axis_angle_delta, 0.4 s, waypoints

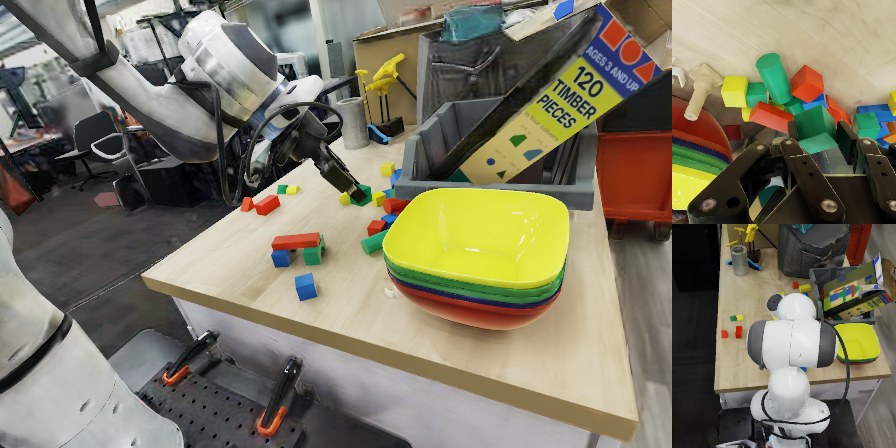R 469 -136 107, 30 -43 -85, 81 58 -1, 40. Camera -24 -416 356, 72 50 -48, 47 -86 -19

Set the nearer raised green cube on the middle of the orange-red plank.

position: -5.0 6.6 0.5; rotation: -0.01 -0.02 -1.00 29.9; gripper: 0.0
